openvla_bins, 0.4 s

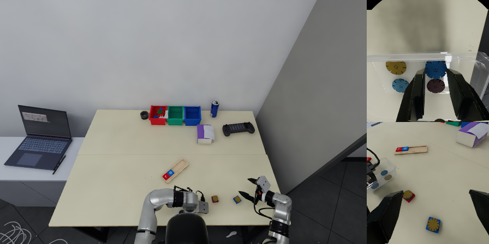R 296 306 886, -70 -17 69, 67 -48 56, 84. L 30 453 935, 1 62 79, -4 79 -62, 27. Camera 1029, 0 -65 -76

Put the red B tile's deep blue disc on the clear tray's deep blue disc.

128 128 128 128 128 128 255 128 128 129 128 128 128 68
